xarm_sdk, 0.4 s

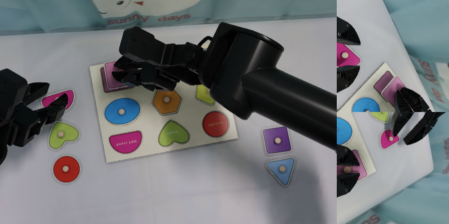R 423 95 55, 26 64 -72, 92 -38 0, 12. L 392 244 57, 50 -42 -76, -64 -77 0, 37. Camera 157 34 952, 18 -3 -98, -16 -99 0
right.set_servo_cartesian([422.6, 95.2, 55.0, -179.8, -43.9, 67.3])
right.set_gripper_position(96)
left.set_servo_cartesian([391.8, 243.9, 56.9, 179.9, -40.3, -39.8])
left.set_gripper_position(298)

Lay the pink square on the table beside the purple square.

right.set_servo_cartesian([402.1, 40.1, 54.9, -180.1, -44.0, 66.4])
right.set_gripper_position(0)
left.set_servo_cartesian([384.6, 224.9, 56.8, 179.9, -40.3, -40.4])
left.set_gripper_position(306)
